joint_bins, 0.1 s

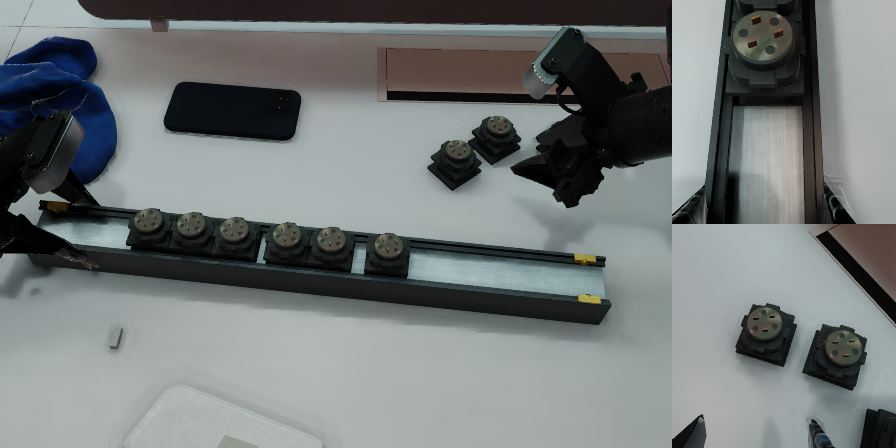R joints 0 127 109 -41 -35 -47, 539 -199 79, 38 58 -72, 82 -57 -2, 51. L joints 8 148 138 -91 43 109, 470 248 38, -8 -70 -71, -99 10 1, 54. Camera 80 -13 593, 58 1 -81, 2 -100 0

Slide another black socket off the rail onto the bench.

135 122 118 124 125 116 163 128 128 128 128 128 128 37
